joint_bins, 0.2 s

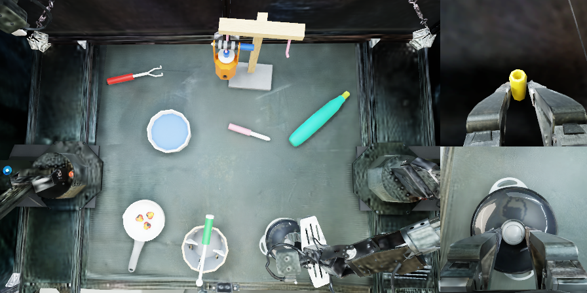R joints 35 -9 41 -17 36 38, -171 -170 85, -7 40 -91, 98 18 0, 26. L joints 93 -29 40 81 -19 -10, 410 433 353, 96 -26 -12, -20 -33 -92, 19. Camera -3 -5 843, 11 3 -99, 1 -100 -3

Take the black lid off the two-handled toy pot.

128 128 128 128 128 128 0 104 141 114 124 164 129 0
